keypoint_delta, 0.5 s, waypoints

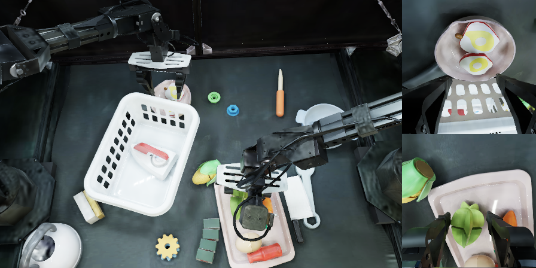R 80 761 223, -13 99 -7, 99 13 -9, 50. L -109 725 474, 7 96 -26, 98 -11 -15, 61. Camera 791, -2 90 44, 100 2 0

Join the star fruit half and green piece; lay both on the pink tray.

R504471501502500500493500501 L506502497503501498494501501
